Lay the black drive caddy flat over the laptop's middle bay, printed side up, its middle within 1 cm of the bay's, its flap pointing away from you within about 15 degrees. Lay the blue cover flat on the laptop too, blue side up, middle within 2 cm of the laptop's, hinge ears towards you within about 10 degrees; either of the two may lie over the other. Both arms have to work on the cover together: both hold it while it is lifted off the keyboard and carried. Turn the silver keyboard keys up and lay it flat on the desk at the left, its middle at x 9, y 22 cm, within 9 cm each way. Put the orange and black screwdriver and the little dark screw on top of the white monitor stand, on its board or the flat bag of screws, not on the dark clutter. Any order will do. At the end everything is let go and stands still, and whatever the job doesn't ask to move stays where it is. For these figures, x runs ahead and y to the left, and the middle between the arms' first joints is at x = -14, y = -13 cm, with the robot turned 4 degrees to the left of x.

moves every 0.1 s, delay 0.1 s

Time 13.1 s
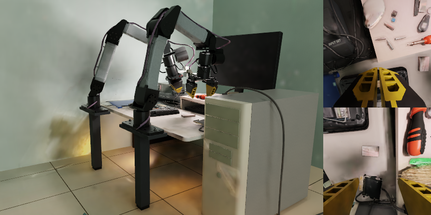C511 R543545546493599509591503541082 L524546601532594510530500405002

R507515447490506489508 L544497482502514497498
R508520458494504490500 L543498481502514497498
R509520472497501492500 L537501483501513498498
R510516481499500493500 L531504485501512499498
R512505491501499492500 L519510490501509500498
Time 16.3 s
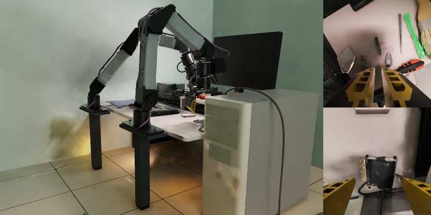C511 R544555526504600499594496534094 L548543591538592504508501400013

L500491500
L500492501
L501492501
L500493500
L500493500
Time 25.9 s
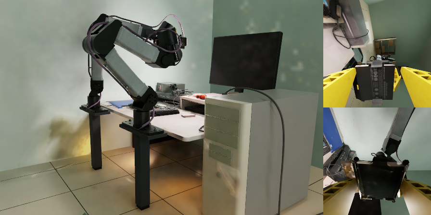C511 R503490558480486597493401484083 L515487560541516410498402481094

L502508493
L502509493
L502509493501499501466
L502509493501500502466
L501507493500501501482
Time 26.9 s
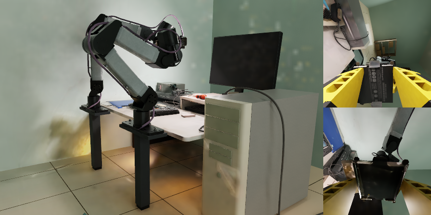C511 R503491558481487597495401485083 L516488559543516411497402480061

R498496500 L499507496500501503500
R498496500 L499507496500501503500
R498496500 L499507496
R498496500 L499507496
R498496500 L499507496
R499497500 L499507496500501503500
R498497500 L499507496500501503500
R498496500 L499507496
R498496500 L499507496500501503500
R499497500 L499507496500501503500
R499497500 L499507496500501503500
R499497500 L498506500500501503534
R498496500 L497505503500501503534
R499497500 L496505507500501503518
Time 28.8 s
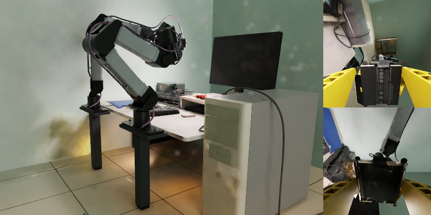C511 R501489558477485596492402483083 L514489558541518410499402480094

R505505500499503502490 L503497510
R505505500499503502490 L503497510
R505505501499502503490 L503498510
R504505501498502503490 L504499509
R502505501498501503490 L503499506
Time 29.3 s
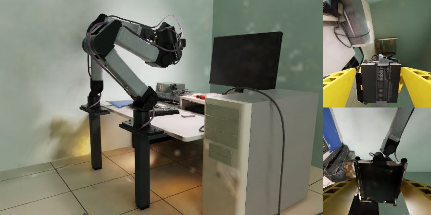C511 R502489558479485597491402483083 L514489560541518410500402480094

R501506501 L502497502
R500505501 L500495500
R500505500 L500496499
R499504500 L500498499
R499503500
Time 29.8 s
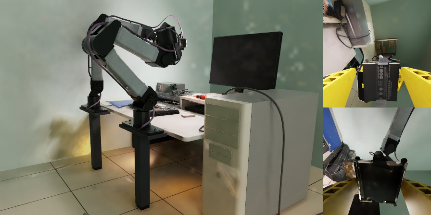C511 R502489558480485597492402483083 L515489561541518411500402480094

R499503500
R498502500
R498502500
R498501500
hold
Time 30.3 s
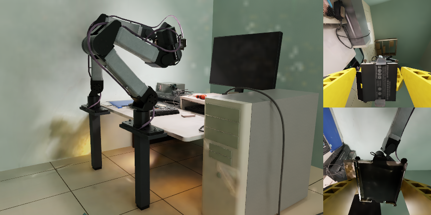C511 R502490558480486597493401484083 L515489561542518411499402480094

hold
hold
L497503493501506502500
L495505487502512504500
L499505485502511503500
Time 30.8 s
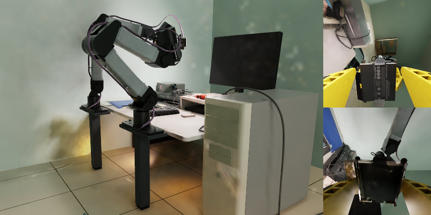C511 R502490558480486597493401484083 L515488561540518410498402479094

L500508484502508503500
L496510488501504504500
L497506493500502503500
L499504497
L500504498
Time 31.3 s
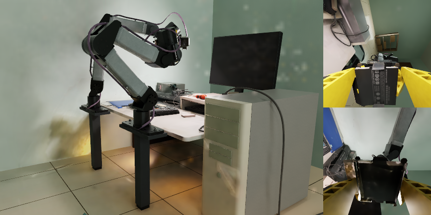C511 R502490558480486597493401484083 L515489557533520408497403478094

L500504498
L500504498
L500504498
L500504499
L500504500
L500503500
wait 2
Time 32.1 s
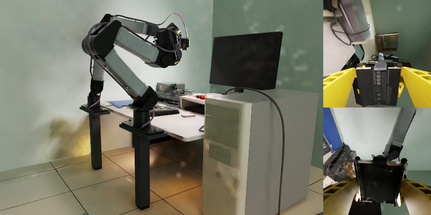C511 R502490558480486597493401484083 L515490556532520407499402478094

hold
L500500500501500499466
L500500500500500499466
L500500500500500499478
L500500500500500499479
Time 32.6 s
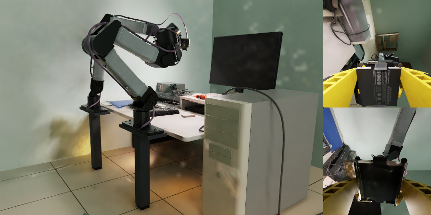C511 R502490558480486597493401484083 L515490556532521407499402478082

L500500500500500499479
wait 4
R501500500500500500514
R500500500500500500513
R500499500500500499511
hold
hold
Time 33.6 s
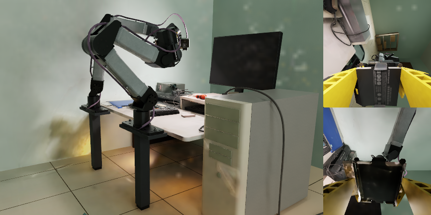C511 R502490558480486597493401485094 L516490556532520407497403478082

hold
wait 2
R501500494 L497497512
R501501488 L496494525
R501488491502500498482 L494495531503502500490
R498476496503500497482 L494499533504503499490
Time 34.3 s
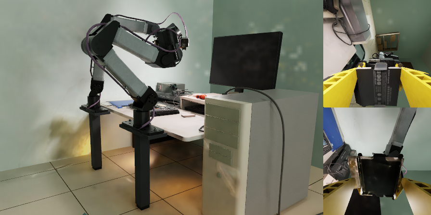C511 R503490556481487597492402485090 L515489560532521408496403476082

R494460503504500495465 L486518520510508498490
R494447506504502493474 L479532508515511497490
R493446506504503493464 L473547503525516492490
R496452505503506495476 L471557504534520488490
R501474504501506499488 L470565506541525484490
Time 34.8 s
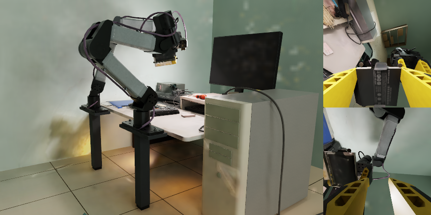C511 R499472556478482596480405478035 L512496567526535410484410460082

R505490504499505501500 L468573508545528483490
R507501503499504503500 L465576511547531484490
R506501503499503502500 L466570516548532480490
R505498502500503501500 L469560520549534477490
R504498502 L473557524549534476490
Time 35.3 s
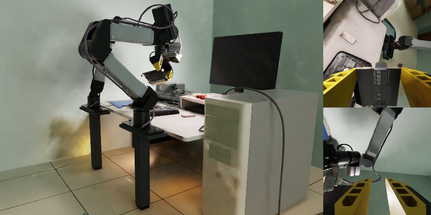C511 R499468557480483596479405479029 L499524567507573432450444434082

R503497501 L477556527548534477490
R501496500 L480557529547533479490
R500497500 L491552527537525484490
R500498500 L501546523526516487490
L510532518516508490490
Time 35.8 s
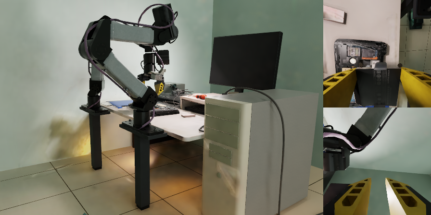C511 R499467557483482597480404479029 L485547572504596473416489447082

L511522514510503493490
L510510509506501495490
L506506507504500498490
L501505506503500500490
L498505505503500502490
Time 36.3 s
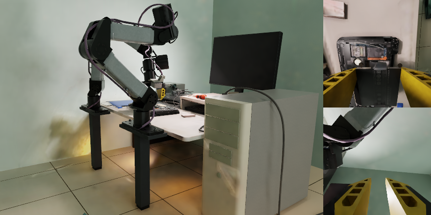C511 R500467557483482597480404479029 L488553575512597481413501451082

L496505505503500503490
L496505505503500503490
L496504504502499503490
L496504503501499503490
L496502501
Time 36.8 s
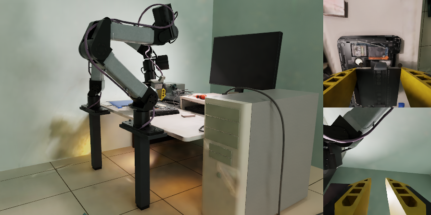C511 R500467557483482597480404479029 L489554575512598482413502451082

L497501500
hold
hold
hold
hold
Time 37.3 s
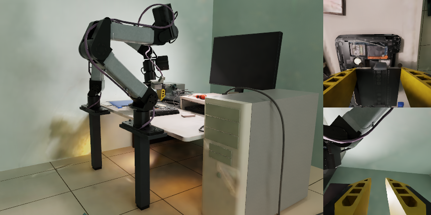C511 R500467557483482597479404479029 L488554576511598483413501451082

hold
L505509500500500498490
L508517500500500496490
L505522500500500498490
L504521500
L505512500500500498490
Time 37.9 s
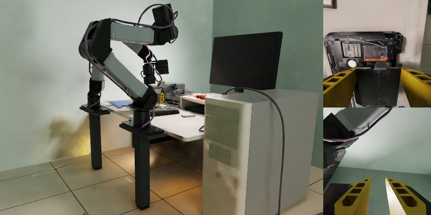C511 R499467557482482597479405479029 L487560576509598483413499451082

L504507501
L504502501
L503501500
L500500501500500500514
L497500501500500501513
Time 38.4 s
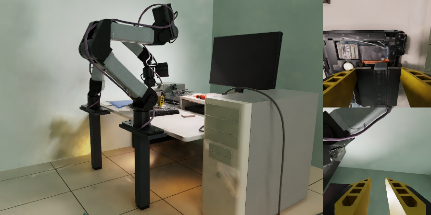C511 R499467557482482597479405479029 L487562576509598483413499451083

L494489501500500502511
L496479502501500502500
L503468503502500498500
L512458502501500494500
L512465501500500493500
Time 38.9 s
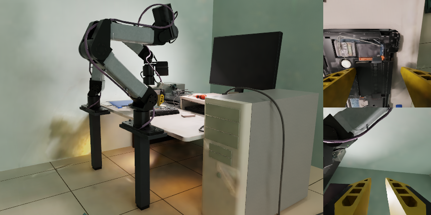C511 R499467557482482597479405479029 L485559576505598483413496451094

L508476501500500494500
L502487501500500497500
L502490501
L503490501500500497500
L504490501500500496500
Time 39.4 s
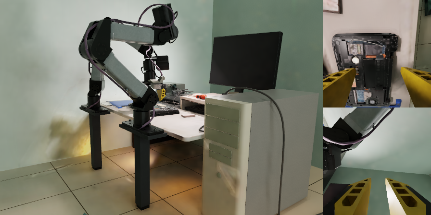C511 R499467557482482597479405479029 L487554576507598483413498451094

L505490501500500496500
L505492501500500497500
L504495501
L502499501
hold
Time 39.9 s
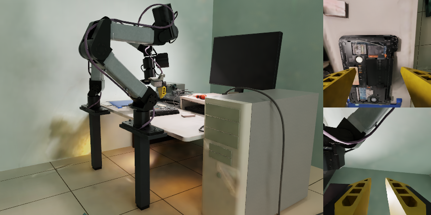C511 R499467557482482597479405479029 L488551576511598483413501451094

hold
L492502523498501499492
L484504545496501498492
L476506561494502497486
L471508560492506497490
L471509554491510497486
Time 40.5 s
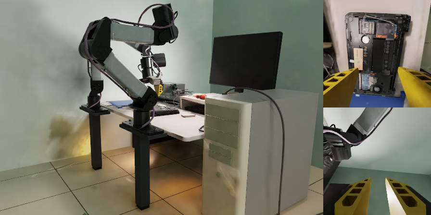C511 R499467557482482597479405479029 L484551594514597482416503446079

L471509551490512497491
L471512546489512497488
L474514543489512498492
L479517534491511497495
L482521526492511497500
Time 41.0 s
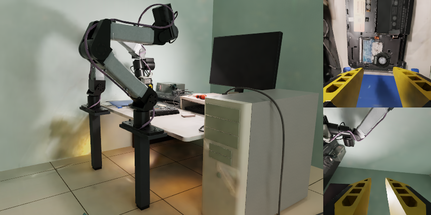C511 R499467557482482597479405479029 L473554620517595476415502448061

L487519511493509498500
L493514502494507498500
L499508496495505498500
L502505494495503498500
L502505494495502499500
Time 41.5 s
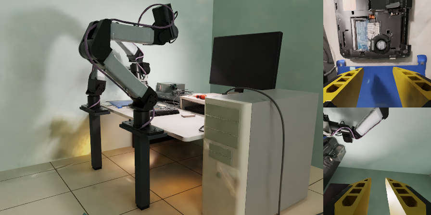C511 R499467557482482597479405479029 L468558627516595472411501454061

L502505493495501499500
L502505493495500500500
L502505493495500500500
L501505494496500500500
L501502495497500500500
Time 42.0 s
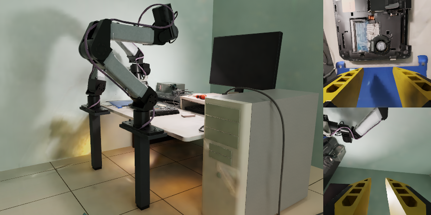C511 R499467557482482597479405479029 L468559626516594470411501455061

L500501497
L500501497
L499501498
L499501498
L499501498
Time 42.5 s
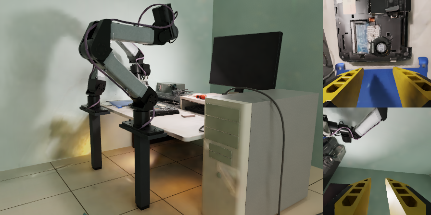C511 R499467557482482597479405479029 L469560626517593468411501455061

L499501499
L499501499
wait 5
L499509499
L500519499
L500524499
L502524501501499499500
L504517503502499498500
L505512505503499498500
L504507507502498498500
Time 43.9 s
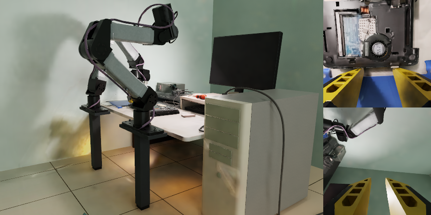C511 R499467557482482597479405479029 L468567624515593466411498455061

L502504508502498499500
L500503512502497499500
L498502517502496499500
L497501522502495499500
L496501526503494500500
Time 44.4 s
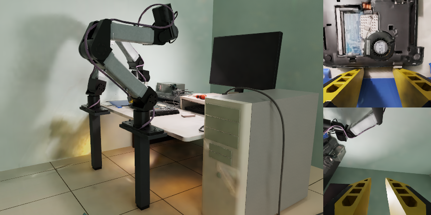C511 R499467557482482597479405479029 L468568626517592466412499453060

L495501525503495500500
L494501524503496500500
R503507518495500502500 L494501523503496501500
R506514536490499503500 L494501521503497501500
R510524555483500504500 L496496515503498501500
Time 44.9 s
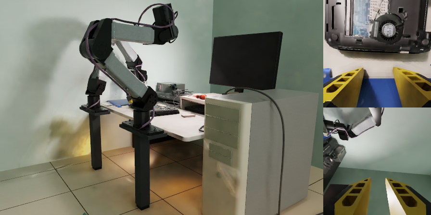C511 R499467559480484597481404480029 L467568632521592467415500447060

R515535564479503504500 L497491511503499501500
R514543566477504502500 L495480506504495503500
R511547564477504500500 L493470503505490503500
R506548560478503497500 L485466500507475506500
R502546558479502496500 L478467496509461508500
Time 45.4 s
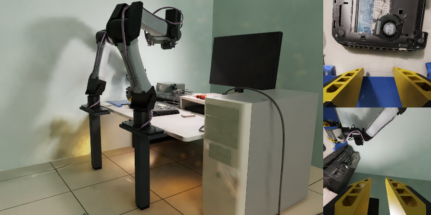C511 R502479584477506597489401504029 L466565633521592468417499444060

R498549556478501495500 L471475492509450510500
R495552555478500495500 L470481495510444510500
R491555552478499495500 L472484501512441509500
R489558550478499494500 L473484503513440507500
R486560546478498494500 L474484504514440506500
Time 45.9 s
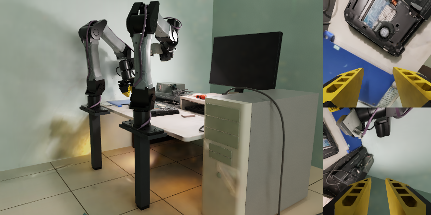C511 R499499611476536590487407534029 L455554627522597491462500407060

R484561544477497493500 L474484504514441505500
R481564540477496493500 L473485504514441504500
R479566537477495492500 L471486503514441503500
R476570531476494492500 L470487503514441502500
R475573528475493492500 L469486503515442501500
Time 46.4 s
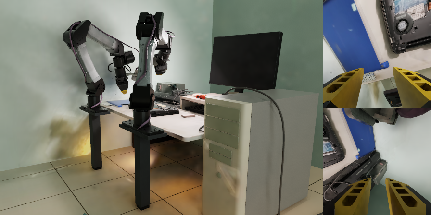C511 R491521632475560576479420556029 L446549623513598516526513404060

R475572523477493492500 L468486503516442500500
R477571518479494493500 L468486503516443500500
R481566511484496495500 L471487504515450499500
R485560508488497497500 L475489505514457499500
R489551506492498498500 L482491508512470499500
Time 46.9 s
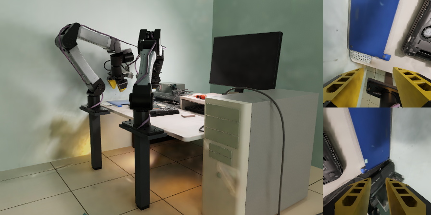C511 R482545644476577559469436570029 L437545620496595530575523438060

R491543508496498499500 L489492509511481499500
R493529505498498499500 L493493510510488499500
R494517504 L496493510509493499500
R496509502 L497493510508495500500
R496507502 L498493510508496500500
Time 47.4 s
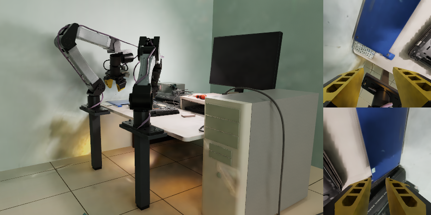C511 R480557646477580555468440573029 L434545620490594532585525453060

R496508501 L499494509507497500500
R496508500 L500496507505499499500
R496508500 L501497505504500499500
R497508499 L502499503
R498505499 L501500502
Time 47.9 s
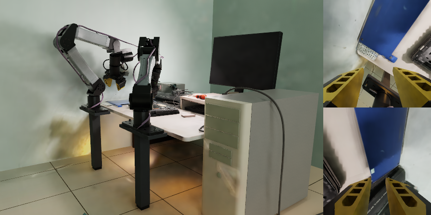C511 R480557646476580556468440573029 L433543622489592539586528458060

R499502499
hold
hold
L500502499
L500502499
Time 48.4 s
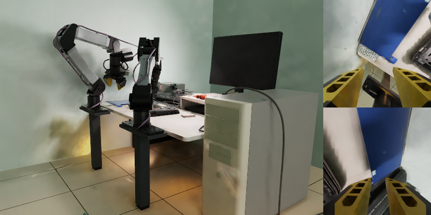C511 R480558646476580555467440573029 L434543623489591540586528458060

hold
hold
hold
R499507500
R498515501
R498521500
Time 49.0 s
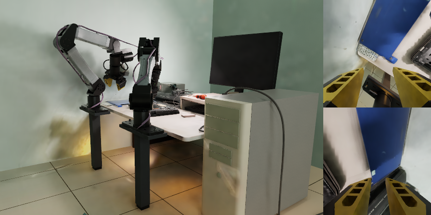C511 R479558647476580556467439572029 L434543623489591539586529457060

R498527499
R498529497497500500500
R498526497
R498518498
R498512499
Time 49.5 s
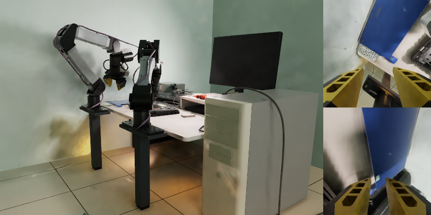C511 R479564647476579556467439572029 L434543623489591539586529457060

R497509503
R495509506498501500500
R494507510
R494505511497501500500
R495506507496502500500
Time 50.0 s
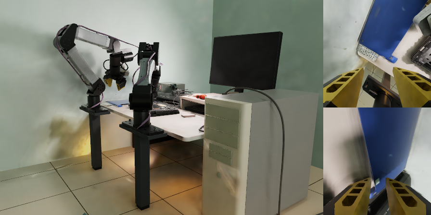C511 R478565650476579556466439571029 L434543623489591539586529457060

R496505505495502500500
R496505504498502500500
R496505504
R496505504
R497505504
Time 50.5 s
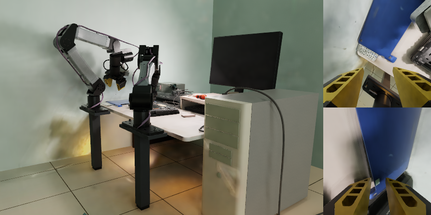C511 R478566651475581553466442574029 L434543623489591539586528457060

R496505504
R496505504
R497505504
R497505504
R497505504
R497505504
R497504504
R497505504
R497505504
R496500504503500500500
R496495504506499501500
R496491504508499501500
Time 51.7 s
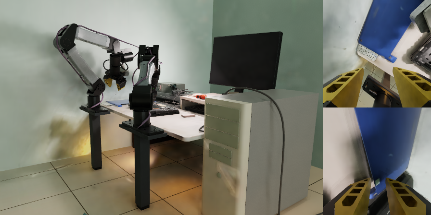C511 R478566651476581553467442574029 L434543623489591539586528457060

R496486504511498502500
R495481505512497503500
R495477505513496505500
R494472506514495506500
R493468507516493507500
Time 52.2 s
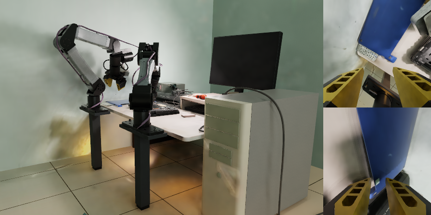C511 R478565651475577559467436569029 L434543623489591539586528457060

R492463507518493508500
R492458508519492509500
R491454509520491509500
R491451510521491510500
R491450511520491509500
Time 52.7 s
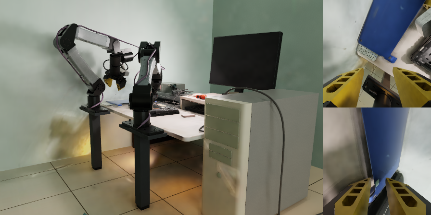C511 R476564651466567566469425559029 L434543623489591539586528457060

R493450511519492509500
R495452512517494508500
R496459511514494507500
R498467509511495506493
R499474508509496505493
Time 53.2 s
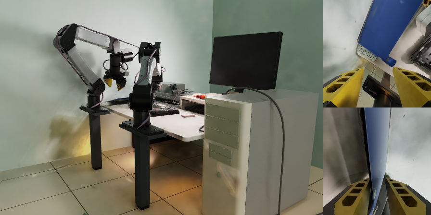C511 R472558655455553572472415545027 L434543623489591539586528457060

R501479506508497505488
R503484505507498505491
R506489503506499504491
R506494501505499503495
R507498499503500503500
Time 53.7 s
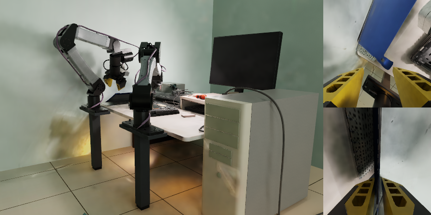C511 R470553656450545574474411537011 L434543623489591539586528457060

R507501498
R507501498500500502491
R507500498500500501491
R506498499501500501495
R505497499501500500495
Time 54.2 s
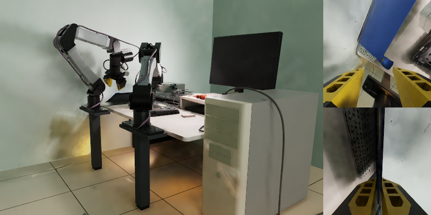C511 R471554656450544575475410536006 L434543623489591539586528457060

R505497499501500500495
R504497499
R502497500
R501497500
R500497500
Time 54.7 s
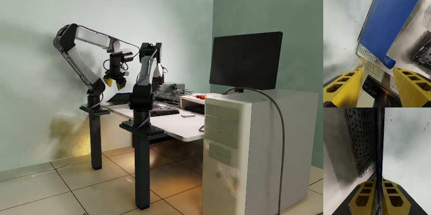C511 R472554656450543575476410536006 L434543623489591539586528457060

R500497500
R500497500
R500497500
R500497500
R500497500
R500498500
R500498500
R500498500
R500498500
R500498500 L510505511511497502500
R500498500 L520511521521493503500
R500498500 L521518523521496505495
R500498500 L517521522517497505495
R500498500 L506517520511498502489
R500498500 L501513518508499500490
